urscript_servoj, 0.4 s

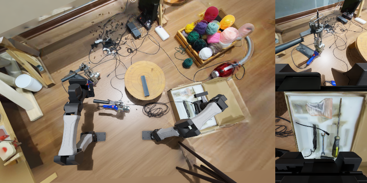R joints -57 113 112 -87 -2 -71, 166 -577 175, 5 -1 -100, 24 -97 3, 40. L joints 0 72 70 -41 0 -1, 334 250 230, 74 0 -67, 1 -100 1, 73. Camera 107 -33 1079, 25 -8 -97, -2 -100 8
servoj([-0.9984, 1.9713, 1.9550, -1.5160, -0.0292, -1.2389]) # right
rq_move(116) # right
servoj([0.0002, 1.2492, 1.2300, -0.7189, -0.0032, -0.0134]) # left
rq_move(2) # left

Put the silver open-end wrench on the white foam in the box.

servoj([-0.9948, 1.9529, 1.9471, -1.5251, -0.0284, -1.2354]) # right
rq_move(117) # right
